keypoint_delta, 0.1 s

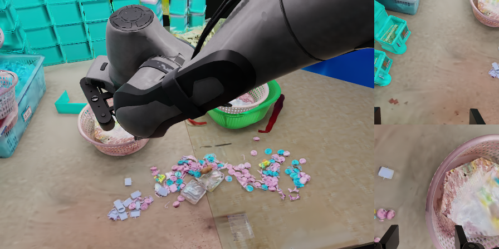R -138 554 543, -15 96 25, -49 -29 82, 60. L -362 330 212, -9 90 44, 98 1 19, 88. Camera 712, 0 71 70, 100 0 0

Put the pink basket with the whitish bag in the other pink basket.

R499502500498498504503502496
